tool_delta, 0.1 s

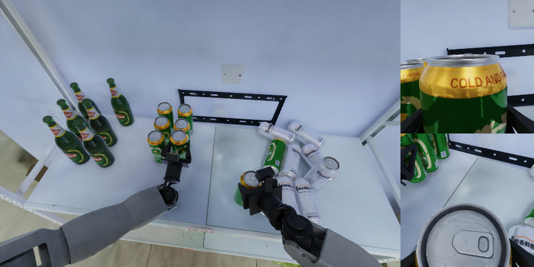R 163 599 266, -28 51 82, 95 1 32, 66. L -79 643 460, 16 -27 95, 99 4 -16, 67. Base. Head 8 52. Camera 767, 0 79 62, 100 0 0

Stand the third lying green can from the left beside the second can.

R500500500500500500459 L489501491500499500459 E500500
